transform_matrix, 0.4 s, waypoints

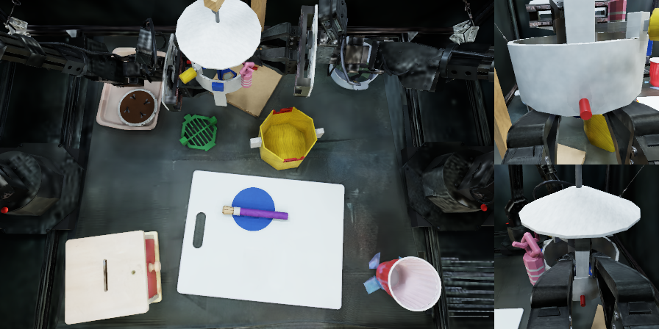R 195 -11 269, 10 99 -3, 100 -10 -1, 13. L 199 39 184, -8 -99 14, -100 9 1, 35. Camera -117 2 721, 24 -2 -97, -1 -100 1
right matrix: 0.016 0.995 0.097 0.195 0.031 -0.097 0.995 -0.011 0.999 -0.013 -0.032 0.269; gripper: 0.013
left matrix: 0.019 -0.996 -0.083 0.199 0.138 0.085 -0.987 0.039 0.990 0.007 0.139 0.184; gripper: 0.035

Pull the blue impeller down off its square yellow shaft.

right gripper: 0.000
left matrix: 0.027 -0.996 -0.081 0.200 0.137 0.084 -0.987 0.038 0.990 0.015 0.139 0.182; gripper: 0.000
